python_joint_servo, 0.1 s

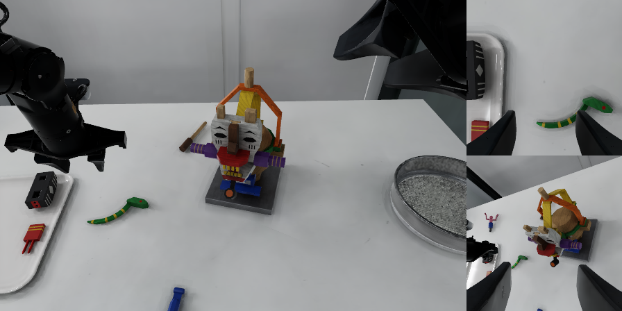R joints 33 57 -66 -4 47 43, 258 -143 357, 73 38 -56, 6 -86 -50, 50. L joints -13 102 -73 12 48 -27, 400 234 116, 32 11 -94, 13 -99 -7, 48. Camera -2 -21 470, 76 1 -65, 0 -100 -1
right.servo_j([0.574, 0.986, -1.146, -0.066, 0.826, 0.747])
right.gripper.move(0.050)
left.servo_j([-0.229, 1.781, -1.280, 0.207, 0.843, -0.467])
left.gripper.move(0.048)

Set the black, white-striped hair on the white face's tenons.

left.servo_j([-0.110, 1.828, -1.339, 0.146, 0.843, -0.352])
left.gripper.move(0.049)
